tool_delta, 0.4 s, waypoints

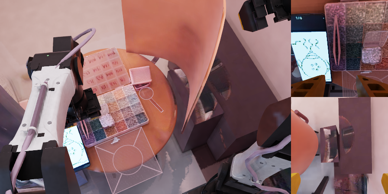R 260 484 433, -18 89 41, 93 3 36, 94. L -159 688 278, -1 100 1, 93 1 38, 36. Camera 785, 0 90 44, 100 0 0

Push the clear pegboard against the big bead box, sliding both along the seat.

R500500500 L380540517500499496535
